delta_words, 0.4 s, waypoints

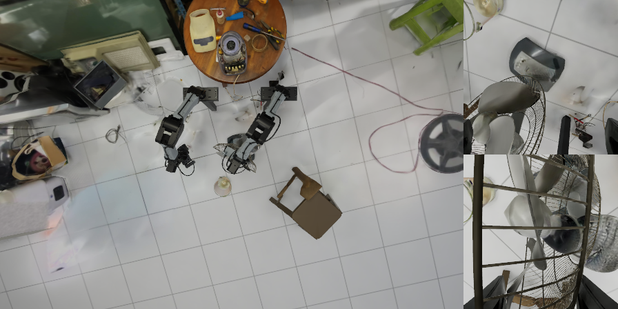R -18 1417 -129, -8 99 -8, 44 10 89, 52. L -333 1438 -125, 28 95 -10, -50 23 84, 98. Camera 1320, -4 100 -8, 100 4 0

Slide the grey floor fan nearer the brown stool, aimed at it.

R right 45 near 22 tipnear 1 ccw 22 tipright 1 close 4 L right 3 tipaway 0
